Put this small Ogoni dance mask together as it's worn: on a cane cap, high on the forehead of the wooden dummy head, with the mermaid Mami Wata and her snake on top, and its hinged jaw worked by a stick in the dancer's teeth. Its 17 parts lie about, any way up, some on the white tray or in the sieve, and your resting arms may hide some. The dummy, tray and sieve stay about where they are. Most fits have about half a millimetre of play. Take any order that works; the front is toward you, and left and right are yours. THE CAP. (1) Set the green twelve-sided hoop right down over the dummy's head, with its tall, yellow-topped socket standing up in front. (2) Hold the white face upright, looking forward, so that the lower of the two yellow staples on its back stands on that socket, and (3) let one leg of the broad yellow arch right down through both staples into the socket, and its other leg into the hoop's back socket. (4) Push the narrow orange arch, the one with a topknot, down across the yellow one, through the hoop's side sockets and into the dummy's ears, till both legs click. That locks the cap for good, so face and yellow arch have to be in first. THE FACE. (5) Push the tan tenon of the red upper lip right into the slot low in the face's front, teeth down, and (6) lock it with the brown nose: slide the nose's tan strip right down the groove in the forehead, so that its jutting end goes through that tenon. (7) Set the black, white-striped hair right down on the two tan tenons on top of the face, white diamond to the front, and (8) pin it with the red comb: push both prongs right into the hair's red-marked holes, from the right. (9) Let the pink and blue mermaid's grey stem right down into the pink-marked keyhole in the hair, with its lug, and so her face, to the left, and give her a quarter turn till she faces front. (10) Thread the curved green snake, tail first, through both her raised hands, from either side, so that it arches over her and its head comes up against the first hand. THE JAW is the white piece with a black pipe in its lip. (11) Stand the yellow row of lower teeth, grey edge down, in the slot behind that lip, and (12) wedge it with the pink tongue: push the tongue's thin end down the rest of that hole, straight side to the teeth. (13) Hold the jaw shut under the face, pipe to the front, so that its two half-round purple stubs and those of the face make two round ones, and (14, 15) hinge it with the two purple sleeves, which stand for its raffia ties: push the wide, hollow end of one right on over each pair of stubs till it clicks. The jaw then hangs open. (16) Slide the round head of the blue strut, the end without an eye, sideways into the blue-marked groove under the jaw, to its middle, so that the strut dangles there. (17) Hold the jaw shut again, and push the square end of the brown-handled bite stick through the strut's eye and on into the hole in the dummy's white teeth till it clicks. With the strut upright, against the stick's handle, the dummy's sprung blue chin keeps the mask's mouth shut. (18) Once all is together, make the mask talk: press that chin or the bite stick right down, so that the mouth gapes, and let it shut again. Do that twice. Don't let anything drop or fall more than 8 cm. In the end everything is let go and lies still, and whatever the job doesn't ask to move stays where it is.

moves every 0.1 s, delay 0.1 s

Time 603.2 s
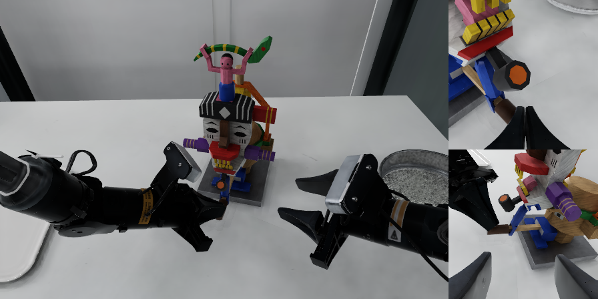C540 R525592323425535556553481583050 L499605331580547537546493411000

L486471495
L481469494501498497500
L473461490499493493500
L468453486497488490500
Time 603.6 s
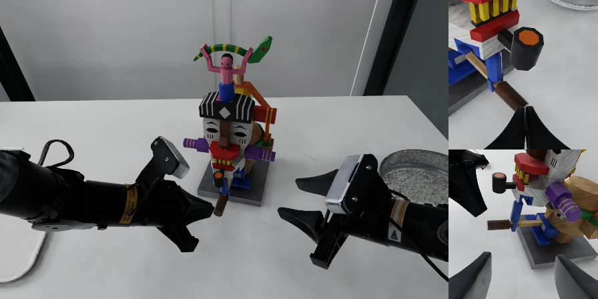C540 R525592323425535556553481583050 L494600328578550537547492412000

L472442488498487485500
L479434491499488482500
L489430497501492480500
L497428499503496478500
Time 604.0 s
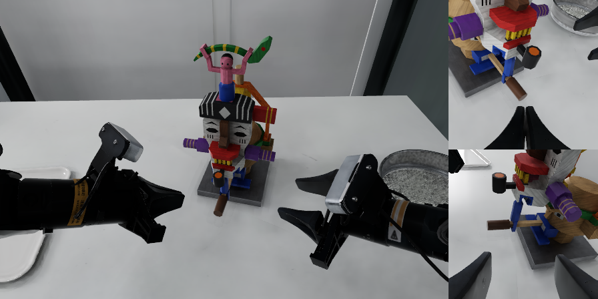C540 R525592323425535556553481583050 L484583323578541548559481421000

L502437500503499479540
L505445501502501481540
L505459502502502486538
L505468503503502491518
